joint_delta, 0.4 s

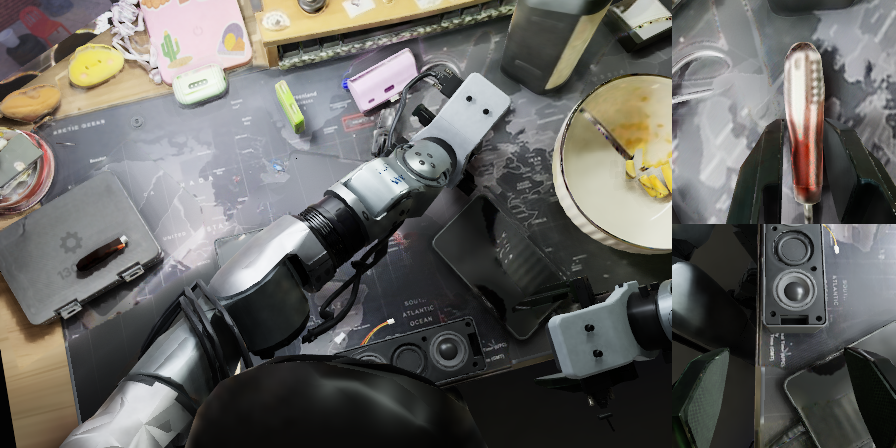R joints -19 -85 30 -9 26 -23 71, 150 -169 98, -23 60 -76, 93 36 0, 63. L joints -71 -5 -46 57 -46 31 12, 379 -101 16, 58 -41 -70, -57 -82 1, 21. Camera 120 16 727, 19 2 -98, 13 -99 0

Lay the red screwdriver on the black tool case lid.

R500500500500500500500501 L500516507452488539523484
